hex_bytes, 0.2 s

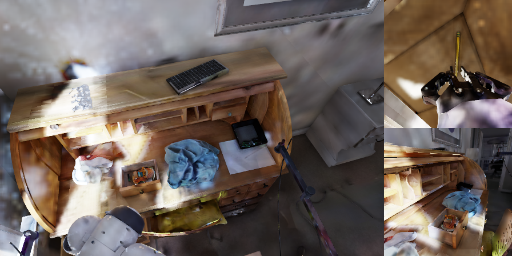R -445 1271 173, 2 100 5, -22 5 -97, 25. Camera 1334, 0 80 60, 100 -1 0

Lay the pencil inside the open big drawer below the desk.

8217DB5BB7FC80A7FA3D1
